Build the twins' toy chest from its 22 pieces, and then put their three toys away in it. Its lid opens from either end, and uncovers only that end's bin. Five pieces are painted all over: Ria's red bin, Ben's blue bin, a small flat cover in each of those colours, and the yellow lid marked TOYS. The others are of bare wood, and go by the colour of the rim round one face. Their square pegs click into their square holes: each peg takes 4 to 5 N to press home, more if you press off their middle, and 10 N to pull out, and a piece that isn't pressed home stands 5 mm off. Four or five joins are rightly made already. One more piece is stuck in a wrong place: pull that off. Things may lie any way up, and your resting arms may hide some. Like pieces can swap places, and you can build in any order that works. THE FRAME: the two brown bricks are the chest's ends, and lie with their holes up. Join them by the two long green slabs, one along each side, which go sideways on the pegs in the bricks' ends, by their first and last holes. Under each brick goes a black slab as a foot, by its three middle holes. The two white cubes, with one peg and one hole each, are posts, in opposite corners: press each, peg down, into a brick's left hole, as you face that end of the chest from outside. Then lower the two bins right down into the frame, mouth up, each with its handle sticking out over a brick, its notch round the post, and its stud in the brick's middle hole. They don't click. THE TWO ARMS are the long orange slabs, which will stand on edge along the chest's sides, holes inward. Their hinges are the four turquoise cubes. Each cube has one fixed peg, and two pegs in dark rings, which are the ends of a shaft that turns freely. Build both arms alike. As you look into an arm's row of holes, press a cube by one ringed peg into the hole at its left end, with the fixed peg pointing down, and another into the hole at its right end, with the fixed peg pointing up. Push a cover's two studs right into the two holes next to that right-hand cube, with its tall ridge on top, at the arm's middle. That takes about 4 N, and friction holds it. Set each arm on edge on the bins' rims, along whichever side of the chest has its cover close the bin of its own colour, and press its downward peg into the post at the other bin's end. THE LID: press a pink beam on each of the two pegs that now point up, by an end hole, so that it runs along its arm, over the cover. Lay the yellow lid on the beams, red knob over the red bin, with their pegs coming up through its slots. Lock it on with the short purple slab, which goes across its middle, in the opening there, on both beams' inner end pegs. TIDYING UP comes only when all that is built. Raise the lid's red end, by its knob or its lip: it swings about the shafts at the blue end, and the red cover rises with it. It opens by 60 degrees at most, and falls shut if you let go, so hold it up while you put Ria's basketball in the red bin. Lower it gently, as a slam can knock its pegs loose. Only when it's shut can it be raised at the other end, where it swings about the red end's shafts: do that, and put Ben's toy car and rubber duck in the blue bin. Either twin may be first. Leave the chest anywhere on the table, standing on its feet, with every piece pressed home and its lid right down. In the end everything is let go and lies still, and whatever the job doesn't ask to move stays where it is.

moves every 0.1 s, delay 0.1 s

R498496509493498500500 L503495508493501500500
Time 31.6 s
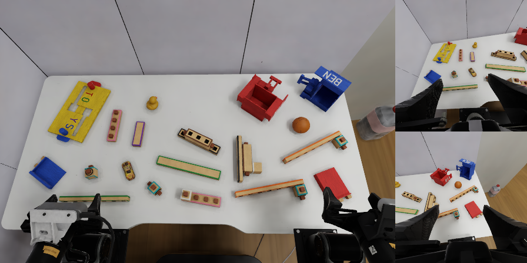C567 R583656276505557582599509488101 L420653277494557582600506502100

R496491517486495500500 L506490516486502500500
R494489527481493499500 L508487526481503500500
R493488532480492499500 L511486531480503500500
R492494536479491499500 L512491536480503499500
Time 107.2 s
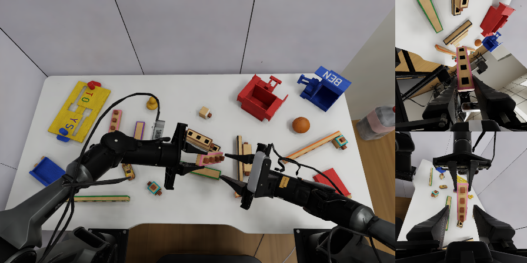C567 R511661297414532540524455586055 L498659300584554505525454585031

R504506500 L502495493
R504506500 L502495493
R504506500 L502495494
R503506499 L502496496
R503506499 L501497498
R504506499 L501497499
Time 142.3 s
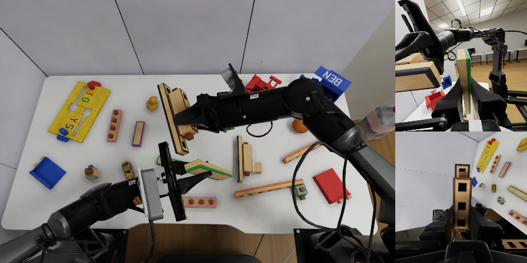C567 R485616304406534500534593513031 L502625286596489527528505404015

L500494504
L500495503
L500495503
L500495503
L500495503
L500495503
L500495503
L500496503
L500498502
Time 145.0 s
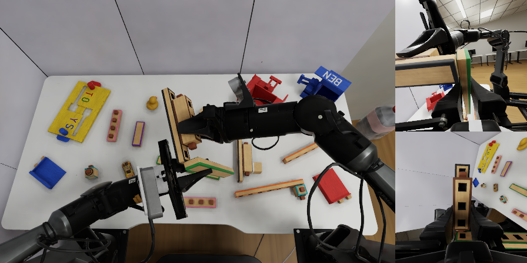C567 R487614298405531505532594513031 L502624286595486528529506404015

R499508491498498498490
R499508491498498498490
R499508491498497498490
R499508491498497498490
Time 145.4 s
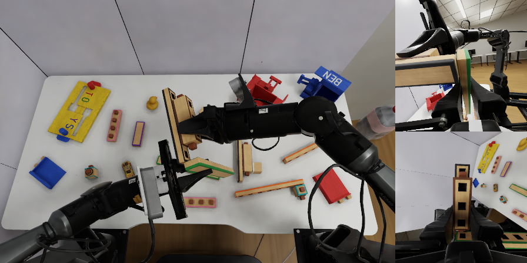C567 R487614298405531505532594513031 L502624286595486527528506404015

R499508491498497498490
R499508491498497498490
R499508491498497498490
R499508491498497498490
R499508491498497498490
R499507492498497498490
R498506493499497498490 L499500502
R498506493499497498490 L499500502
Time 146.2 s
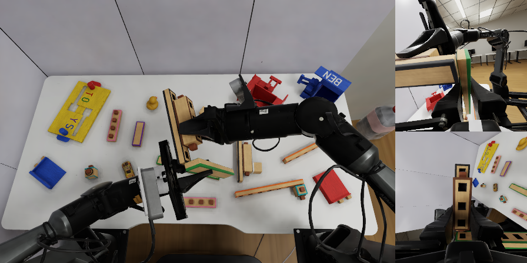C567 R488614298405531505532594512031 L502624286595487527528506404015

R496506494500496497490 L499500502
R494506496501495497490 L499500502
R494506495501495497490 L499500502
R495506495500495497490 L499499502
R497505493500496498490
R498505489500496498490
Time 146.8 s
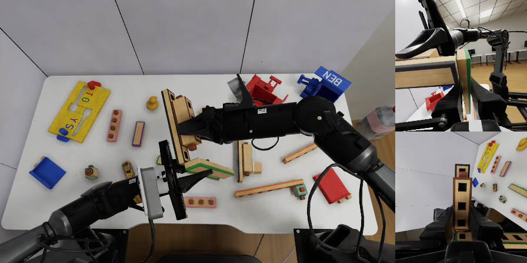C567 R487614298405532504533594514031 L502624286595487527528505404015

R498505490500496498490
R498506488499496498490
R499506486499496498490
R499506484499496498490
R500506483499496498490 L499499502
R499506483499495498490 L499499502
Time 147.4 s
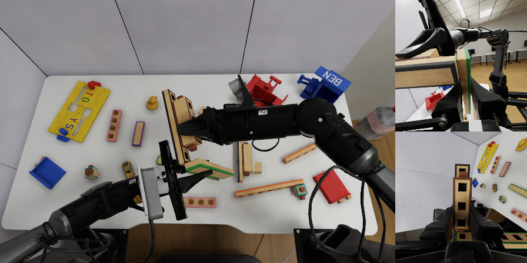C567 R488614297405532506533594514031 L502624286596487527528506404015

R498506484499495498490 L499499502
R498506484499494497490 L499499503
R498506484499494497490 L498499503
R498506485498494497490 L498499503
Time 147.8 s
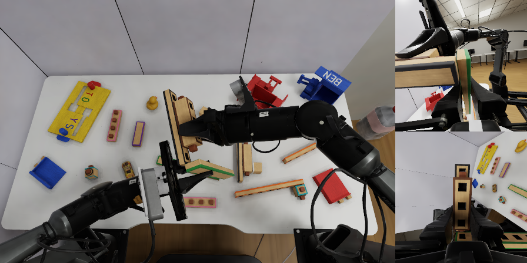C567 R488614297405532507533594514031 L502624285596487526527506404015

R498505485498494498490 L498499503
R498505484498494498490 L498498503
R498505484499494498490 L498498503
R498504488499495498490 L498498503
R499504491499496499490 L498498503
R499503490499496499490 L498498503
R499504490499496498490 L498499503
R499504490499496498490 L498499503
R498504490499496499490 L498498503
R498504490499496499490 L498498503
R499504490499496498490 L498498503
R499504490499496498490 L498498503
R499504490499496499490 L498498503
R499504490499496498490 L498499503
R498505494499496498490 L498498503
R497506497499496498490 L498498503
R497506497499496498490 L498498503
R498506494499495498490 L498498503
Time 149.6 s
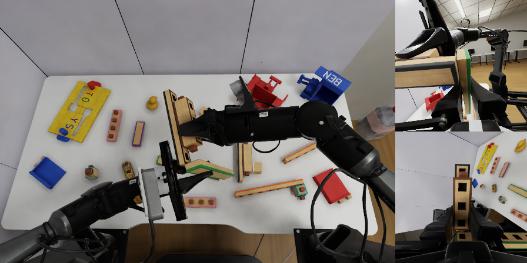C567 R488615297406532507533593514031 L502624285596487526527506404015

R498505491499495498490 L498498503
R498505488499495498490 L499498503
R499505486499495498490 L499498502
R499506485499495498490 L499498502
R500506483499495498490 L499498502
R500506483499495498490 L499498502
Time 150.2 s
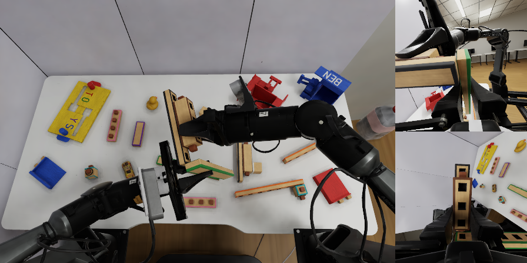C567 R488615297406532507533593514031 L502624286596488526527506404015

R499506484498495498490 L499498503
R499506484498494498490 L498498503
R499506485498494497490 L498498503
R499506484498494497490 L498498503
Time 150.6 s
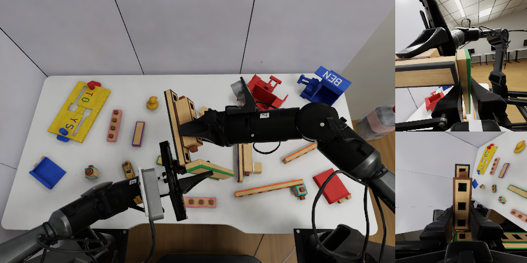C567 R488615297406532508533593514031 L502624285596488526527506404015

R498506484498494498490 L498498503
R498506484499494498490 L498498503
R499506484499494498490 L498498503
R499505487499495498490 L498498503
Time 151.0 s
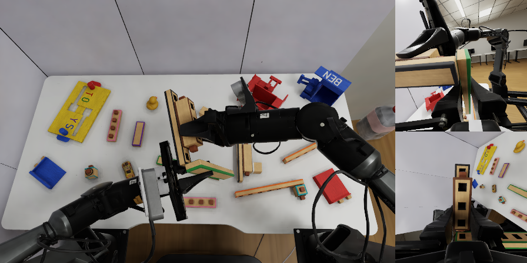C567 R488615297406532508533594513031 L502624285596488526527506404015

R499504490499496498490 L498498503
R499504490499496498490 L498498503
R499504490499496498490 L498498503
R499504490499496498490 L498498503
R499504490499496498490 L498498503
R499504490499496498490 L498498503
R499504490499496498490 L498498503
R499504490499496498490 L498498503
R499504490499496498490 L498498503
R499504490499496498490 L498498503
R498505494499495498490 L498498503
R497506497499494498490 L498498503
R497505497499494497490 L498498503
R497505494499494498490 L499498503
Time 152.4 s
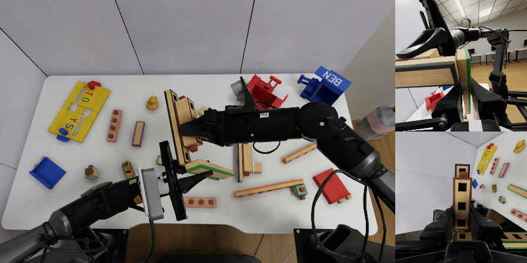C567 R488615297406532507533594513031 L502624286596488527527506404015

R498505491500495498490 L499498502
R499506488500495498490 L499498501
R500506486500495498490 L499498501
R500506485500495498490 L499498501
R500506483499495498490 L499498501
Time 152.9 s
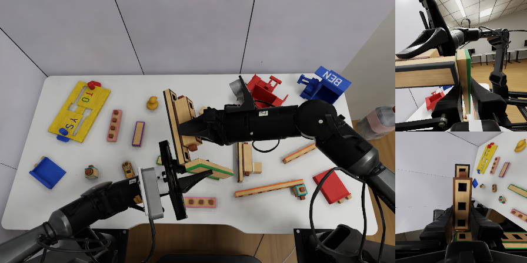C567 R488615298405532507533594513031 L502624286595488527528506404015

R500506483499494497490 L499498501
R500506483499494497490 L499498501
R500506483499494497490 L499498501
R499506483499494497490 L499499501
R499506484499494497490 L499498502
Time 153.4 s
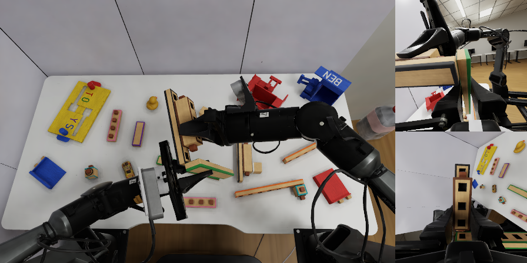C567 R488615298406532508533594513031 L502624286596488527528506404015

R499507484499494498490 L499498502
R499507484499494498490 L499498502
R499507484499493497490 L499498502
R499506484499493497490 L499498502
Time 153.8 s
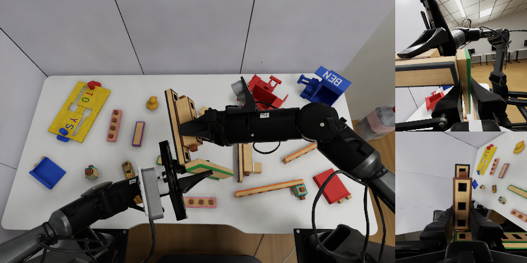C567 R488615298406532508533594513031 L502624286596488527528506404015

R499505486499494498490 L499498502
R499504489499496498490 L499498502
R499504491499496498490 L499498502
R499504490499496498490 L499498502
R499504490499496498490 L499498502
R499504490499496498490 L499498502
R499504490499496498490 L499498502
R499504490499496498490 L499498502
R499504490499496498490 L499498502
R499504490499496498490 L499498502
R499504490499496498490 L499498502
R497505493499494498490 L499498502
R495506496499492498490 L499498502
R495506496499492498490 L499498502
R496506492499493498490 L499498501
R497506488499495498490
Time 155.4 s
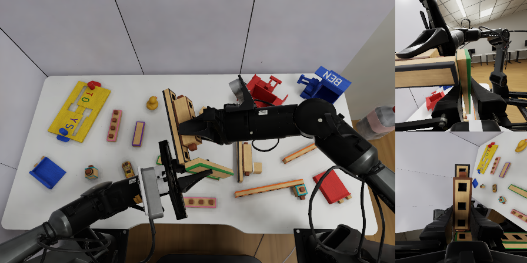C567 R487615298405532506532594514031 L502624286595487527528505404015

R498506488499495498490
R498507486499495498490
R499507483499495498490
R499507482499495498490
R499507480499494497490
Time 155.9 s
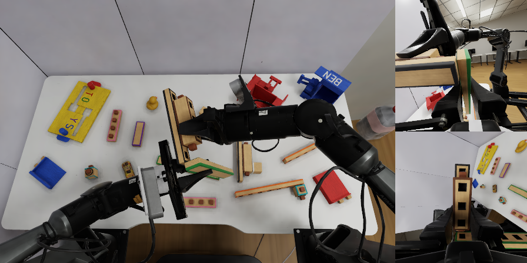C567 R488615298405531507532594514031 L502624286595487527528505404015

R499507480498494497490
R499507481498493497490
R498507481498493497490
R498508481498493497490
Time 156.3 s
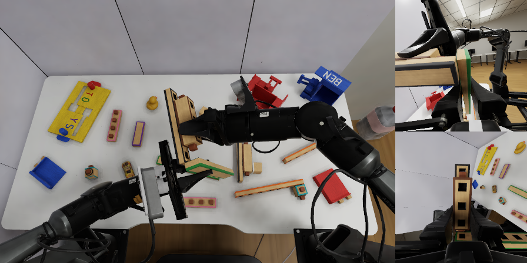C567 R488614298405531508532594514031 L502624286595487527528505404015

R498507481498493497490
R498507481498493497490
R498507481498493497490
R498507481498493497490
R498506484498494498490
R499505487498495498490
R499504489499496498490
R499504490499496499490
R499504489499496499490
R499504489499496498490
R499505489499495498490
R499504489499495498490
R499504489499495498490
R499504489499495498490
R499504489499495498490
R499504489499495498490
R497506492498494497490
R495507495498492497490
R495506495498492497490
R496506492498493497490
R497506489499494497490
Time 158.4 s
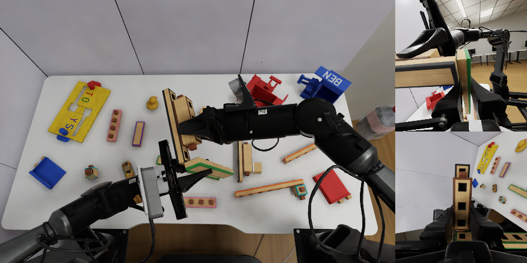C567 R487615298405532506533594514031 L502624286595487528528505404015

R498506486499495498490
R498506485499495498490
R499507483499495497490
R500507482499495497490
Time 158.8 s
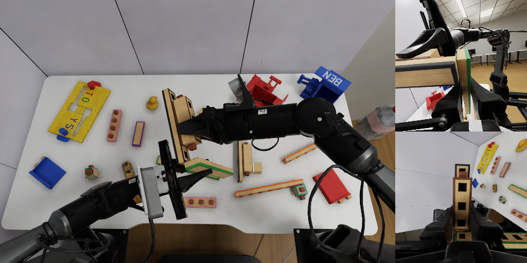C567 R487614298405532506532594514031 L502624286595487528528505404015

R499507482498494497490
R499508482498494497490
R499508482498493497490
R499508482498493497490
